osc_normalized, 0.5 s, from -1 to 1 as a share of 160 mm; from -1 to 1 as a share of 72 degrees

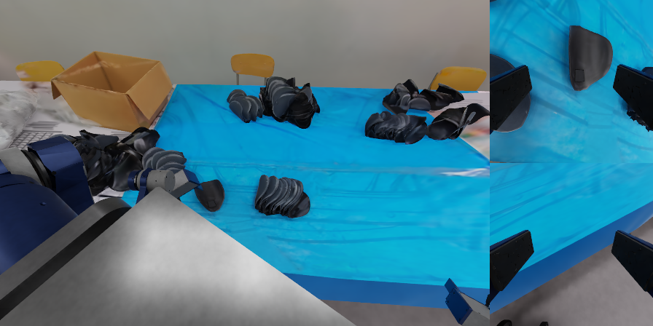R 578 -372 131, 75 3 -67, 3 -100 -2, 86. L 370 487 135, 47 12 -87, 80 -48 37, 86. Base. Head 35 49. Camera 105 36 855, 53 39 -75, 58 -81 -1

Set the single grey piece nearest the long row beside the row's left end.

[0.000, 0.000, 0.000, 0.000, 0.000, 0.000, -1.00, 0.062, 0.024, -0.132, -0.006, -0.004, -0.005, 0.20, 0.000, 0.000, 0.000, 0.000, 0.000]
